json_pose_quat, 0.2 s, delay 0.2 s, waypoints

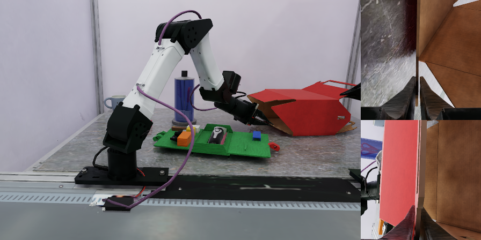R 405 -378 139, 69 69 -21, 8 -37 -93, 2. L 365 -113 39, 26 -86 -45, 12 -43 90, 2. Camera -551 157 300, 96 4 -26, 4 -100 0
{"right": {"position": [0.405, -0.378, 0.139], "rotation": [0.533, -0.758, 0.181, -0.329], "gripper": 0.002}, "left": {"position": [0.365, -0.113, 0.039], "rotation": [0.520, 0.842, 0.118, 0.079], "gripper": 0.002}}

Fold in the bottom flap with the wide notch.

{"right": {"position": [0.396, -0.380, 0.140], "rotation": [0.528, -0.759, 0.187, -0.334], "gripper": 0.000}, "left": {"rotation": [0.517, 0.843, 0.124, 0.081], "gripper": 0.000}}
